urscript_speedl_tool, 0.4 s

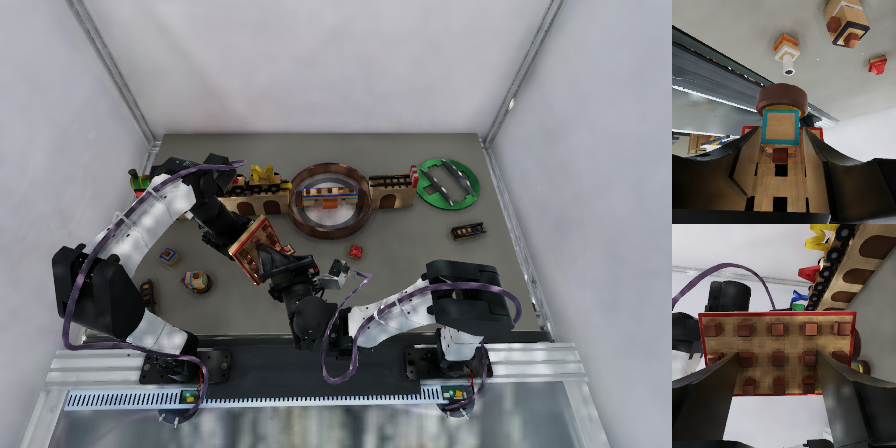R -123 660 344, -29 -1 96, 13 99 5, 78. L -172 724 383, 35 93 -12, 58 -11 81, 41. Camera 902, 1 84 54, 100 -2 0

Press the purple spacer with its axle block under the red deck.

speedl(in_tool([0.002, -0.001, 0.002, 0.00, 0.00, 0.01]), a=5) # right
rq_move(143) # right
speedl(in_tool([-0.005, -0.012, -0.034, 0.06, -0.01, 0.00]), a=5) # left
rq_move(114) # left
